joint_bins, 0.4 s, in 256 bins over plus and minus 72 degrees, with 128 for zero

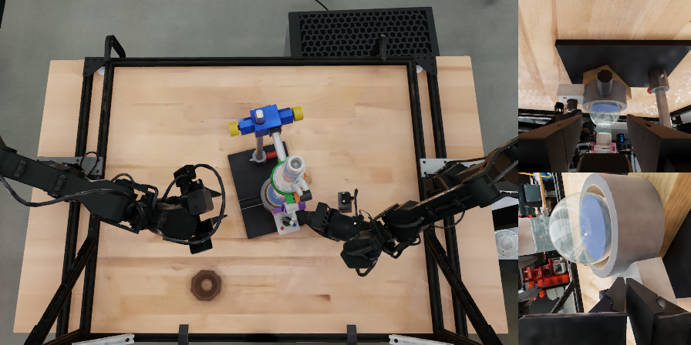R joints 32 95 30 27 45 119, -78 -96 91, 32 84 -44, -14 -42 -90, 0. L joints -19 82 49 -16 -24 -25, -61 90 148, 18 -69 -70, 97 25 0, 42. Camera -160 -3 949, 21 1 -98, 0 -100 -1

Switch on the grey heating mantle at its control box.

128 130 129 131 129 128 0 128 128 128 128 128 128 138
